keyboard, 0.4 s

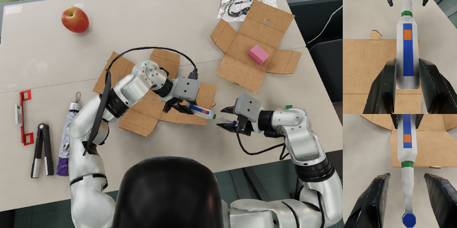R 142 540 165, -72 65 26, 35 2 94, 39. L 59 546 196, 70 67 -25, -34 0 -94, 24. Camera 671, 0 95 31, 100 0 0

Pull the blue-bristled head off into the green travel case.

R> a2 f3 w1 x3 L> x14
